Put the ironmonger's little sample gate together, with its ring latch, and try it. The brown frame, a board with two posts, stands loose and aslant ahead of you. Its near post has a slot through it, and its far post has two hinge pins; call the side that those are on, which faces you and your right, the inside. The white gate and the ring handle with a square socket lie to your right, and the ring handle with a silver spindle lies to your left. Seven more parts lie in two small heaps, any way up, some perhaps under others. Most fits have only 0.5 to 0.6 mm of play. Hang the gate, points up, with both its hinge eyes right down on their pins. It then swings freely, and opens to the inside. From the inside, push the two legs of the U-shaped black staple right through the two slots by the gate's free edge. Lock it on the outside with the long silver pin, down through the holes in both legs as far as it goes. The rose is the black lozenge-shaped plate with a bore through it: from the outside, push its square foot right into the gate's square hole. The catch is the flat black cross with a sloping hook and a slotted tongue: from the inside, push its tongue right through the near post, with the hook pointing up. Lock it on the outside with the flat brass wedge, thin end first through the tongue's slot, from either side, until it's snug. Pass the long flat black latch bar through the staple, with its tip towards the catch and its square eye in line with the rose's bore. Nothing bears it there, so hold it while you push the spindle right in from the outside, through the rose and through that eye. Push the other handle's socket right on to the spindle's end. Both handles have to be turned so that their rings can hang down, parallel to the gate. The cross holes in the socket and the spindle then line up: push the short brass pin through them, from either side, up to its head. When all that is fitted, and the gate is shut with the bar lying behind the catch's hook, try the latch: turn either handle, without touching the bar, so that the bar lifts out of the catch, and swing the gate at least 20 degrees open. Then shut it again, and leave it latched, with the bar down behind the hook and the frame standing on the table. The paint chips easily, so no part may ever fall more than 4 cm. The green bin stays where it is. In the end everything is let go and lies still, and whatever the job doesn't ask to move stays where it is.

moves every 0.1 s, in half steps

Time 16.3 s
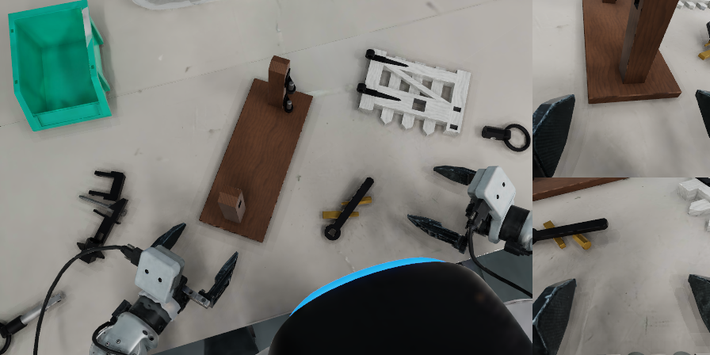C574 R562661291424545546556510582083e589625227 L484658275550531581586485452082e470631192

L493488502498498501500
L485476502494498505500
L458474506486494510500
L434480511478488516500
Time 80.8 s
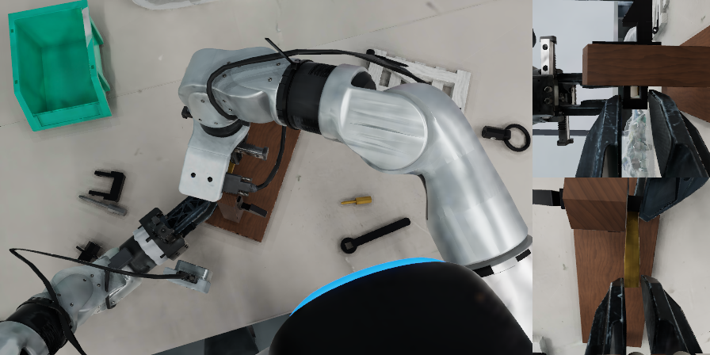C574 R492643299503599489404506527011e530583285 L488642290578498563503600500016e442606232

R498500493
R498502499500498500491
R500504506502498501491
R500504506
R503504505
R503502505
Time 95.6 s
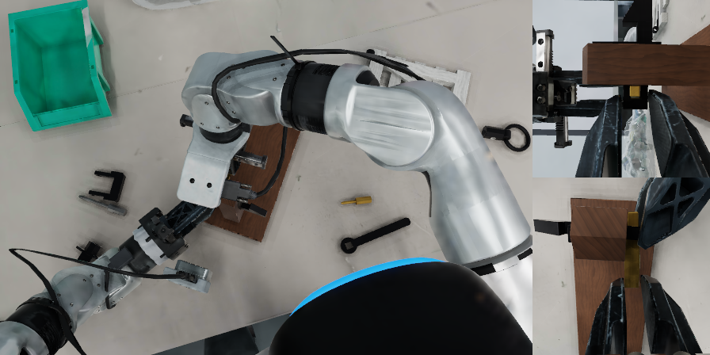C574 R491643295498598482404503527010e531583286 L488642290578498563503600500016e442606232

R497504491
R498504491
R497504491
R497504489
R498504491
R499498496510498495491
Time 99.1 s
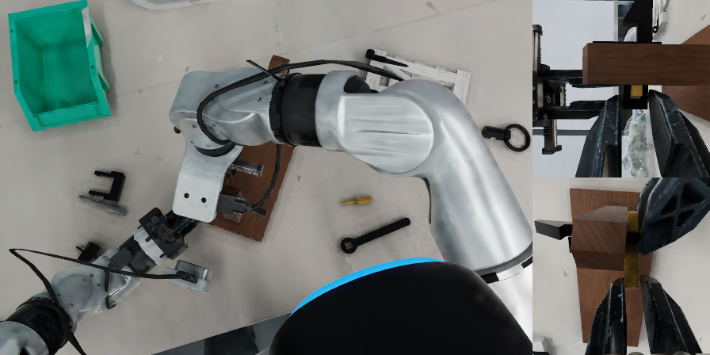C574 R490642295503600494404504527010e529579284 L488642290578498563503600500016e442606232

R498502491
R498502491
R498502491
R498502491
R498502491496498501516
R497502491496498501516
R497502495498500501511
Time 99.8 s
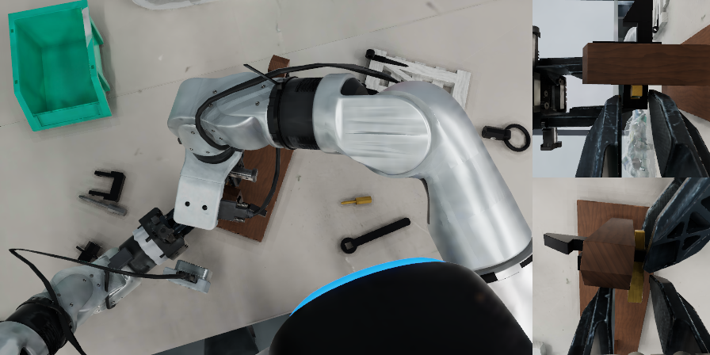C574 R490643292504599491403506523024e529579284 L488642290578498563503600500016e442606232

R499498510503506503500
R499490510503506503500
R499482510
R500462513 L502500499500502500517
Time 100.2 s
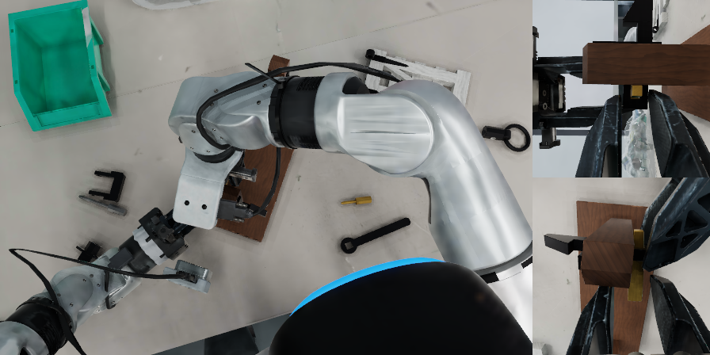C574 R490642292503599491403506524024e530578284 L488642291578498563503600500017e442606232

R500446515 L502500499500502500517
R524454532493516510506 L503500497498502499513
R546468549485528521506 L505500491
R569484561477540528506 L499500489
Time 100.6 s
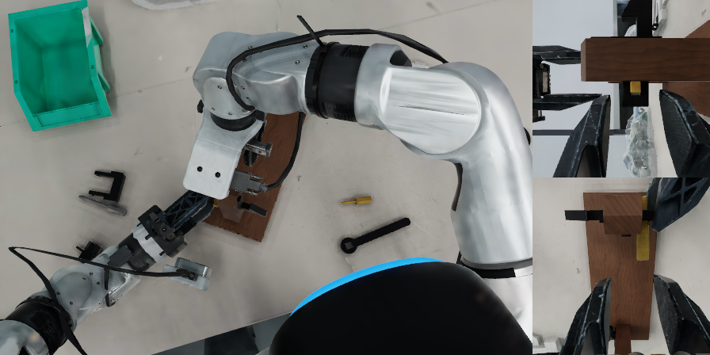C574 R496635298494598484406500535030e538576287 L487642291577498563502600501031e442606232

R574498558472542529500 L490500484
R577504563472544531505 L474502475498500499509
R576504565473544534500 L462506466498498501509
R579506564476548532505 L447512469483482507513
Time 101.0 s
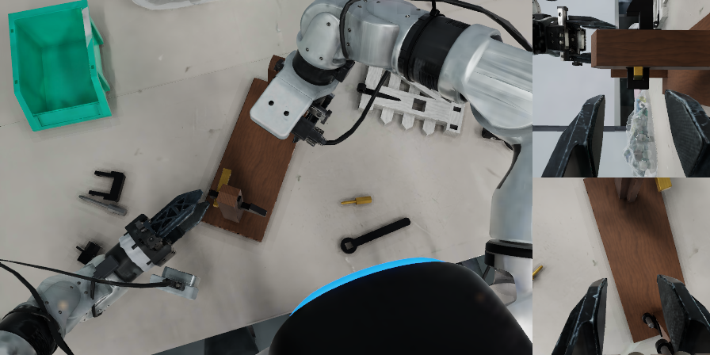C574 R511637308469590470421493561036e556582291 L482642288576499565501600500041e441603229

R579504564478550531500 L437514479471468514509
R581506558481552528505 L434514490457452516512
R585506559484554524500e562546488 L435518499453444517509
R590510554488558519505 L434520503447440515513
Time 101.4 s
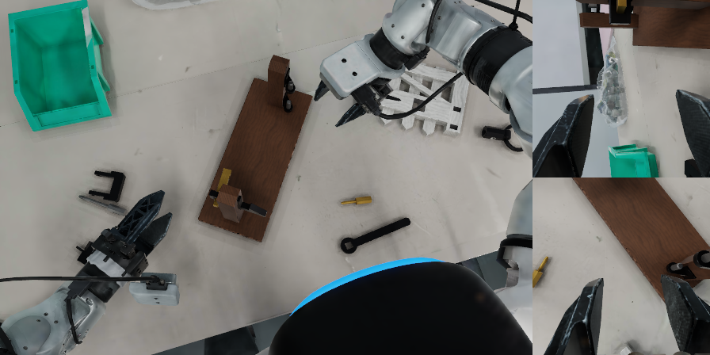C574 R527642317447580472446494584042e568590290 L468644287553524581493597476057e440594221

R591512551491560516500 L434522503443438514509
R594514543493562510505 L432520504438442504513
R595522539494564505500 L430520504437446493509
R596526535496564501500 L428520503436454478513
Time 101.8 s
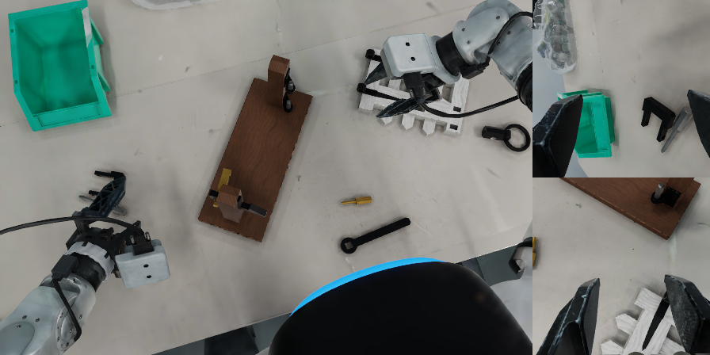C574 R544646323436576490481497598047e578594285 L455648288524556579505581441073e441588217

R598530530494564498500 L427518501435458468509
R589530525494558498500 L428514503439464454507
R581528522496552499500 L432510504443468447500
R563528521497542497500 L437504508451472448500
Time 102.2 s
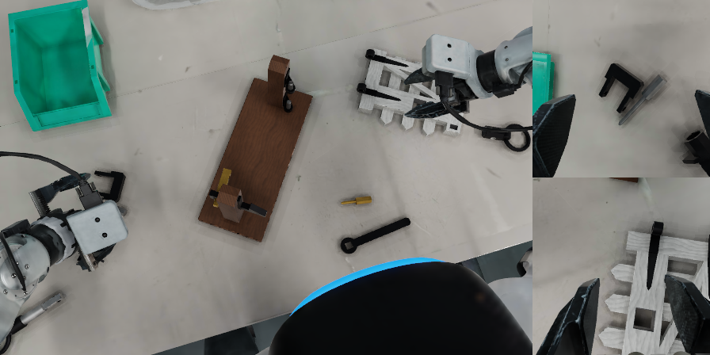C574 R558652325435576507513501599047e583596282 L445653287528577557537546419081e441590222

R550524521499536498500 L437498508456472451500
R524522518501522498500 L446494507466476460500
R503524511501512498500 L450492508476480470500
R502514509501506498500 L465490506488486486500
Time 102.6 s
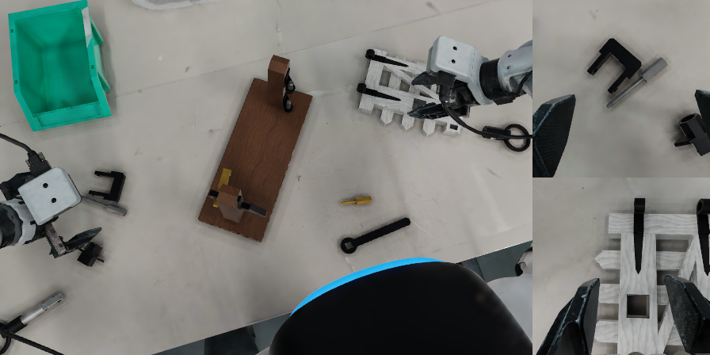C574 R560656327436576514524502597047e583599282 L438655287541580543554517417081e440595230

R509506505 L477490506497492495500
R513502504 L487492500e500506494
R512500502 L489494503
R512500502 L491492503
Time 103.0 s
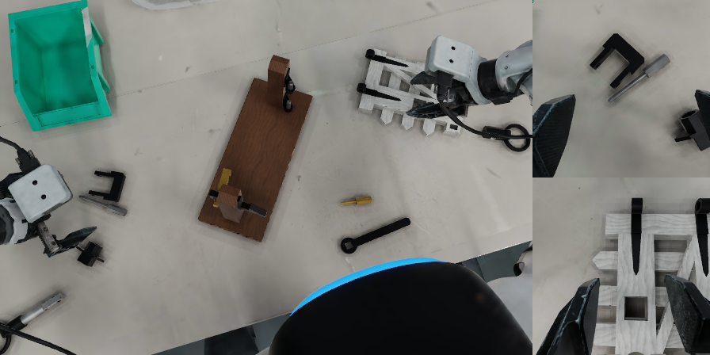C574 R560657328437576515525502597047e582599282 L437654287542580543556515418081e440597230

R512500502 L492492506
R510500501 L494498498
R508500500 L495500496
R506500500 L496500499
